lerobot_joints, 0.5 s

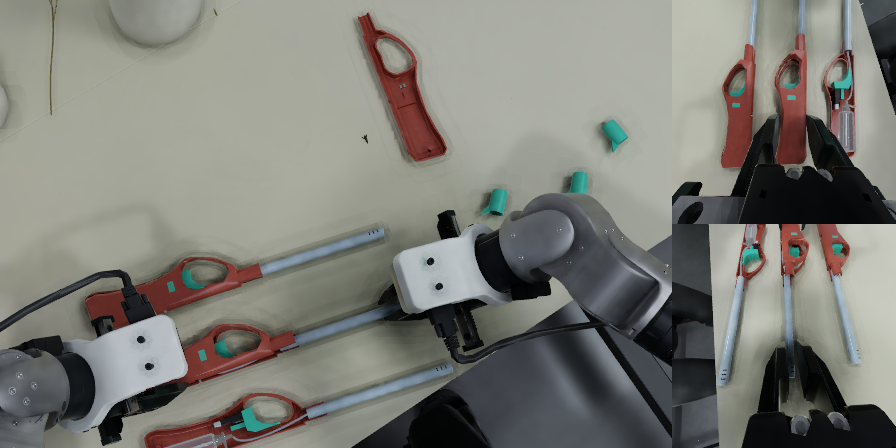R joints -12 -49 10 -14 12 22 61, 226 -114 10, 20 73 -65, 97 -26 1, 8. L joints -70 54 -63 14 -25 9 -66, 281 68 26, -12 -57 -82, -97 23 -1, 29. Camera 157 -11 827, 19 -12 -97, -54 -84 0
{"right_j1.pos": -12.0, "right_j2.pos": -49.3, "right_j3.pos": 9.9, "right_j4.pos": -14.3, "right_j5.pos": 12.4, "right_j6.pos": 21.6, "right_j7.pos": 60.6, "right_grip.pos": 10, "left_j1.pos": -69.8, "left_j2.pos": 54.0, "left_j3.pos": -63.4, "left_j4.pos": 14.0, "left_j5.pos": -24.9, "left_j6.pos": 9.0, "left_j7.pos": -66.2, "left_grip.pos": 35}

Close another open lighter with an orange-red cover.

{"right_j1.pos": -12.0, "right_j2.pos": -49.3, "right_j3.pos": 10.0, "right_j4.pos": -14.1, "right_j5.pos": 12.4, "right_j6.pos": 21.3, "right_j7.pos": 60.6, "right_grip.pos": 4, "left_j1.pos": -69.2, "left_j2.pos": 53.4, "left_j3.pos": -63.9, "left_j4.pos": 14.6, "left_j5.pos": -24.6, "left_j6.pos": 8.3, "left_j7.pos": -66.1, "left_grip.pos": 21}
